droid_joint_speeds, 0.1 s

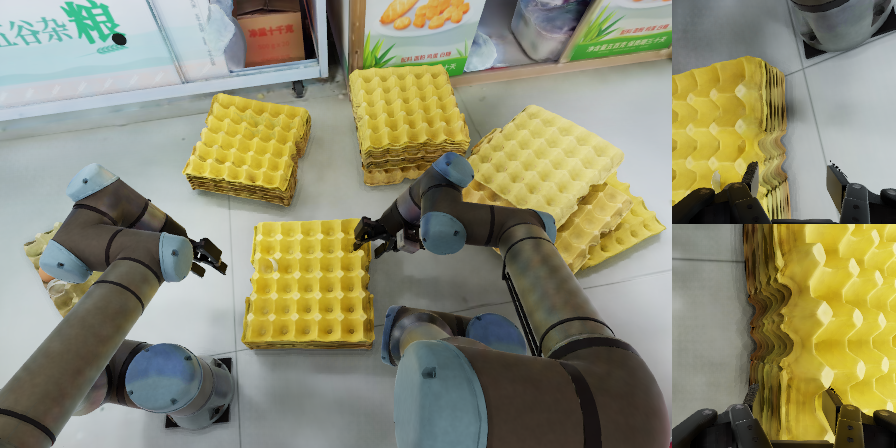R joints 76 -113 145 -110 -62 -11, 271 -106 99, -7 51 -86, 12 86 50, 58. L joints 76 -119 141 -107 -119 -2, 230 251 146, -20 -44 -87, 14 87 -47, 62. Camera -143 -6 962, 50 -3 -87, -9 -100 -1

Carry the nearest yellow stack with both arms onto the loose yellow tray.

[0.00, 0.00, 0.00, 0.00, 0.00, 0.00, 0.34, -0.33, -0.21, 0.12, 0.21, -0.17, -0.34, 0.29]
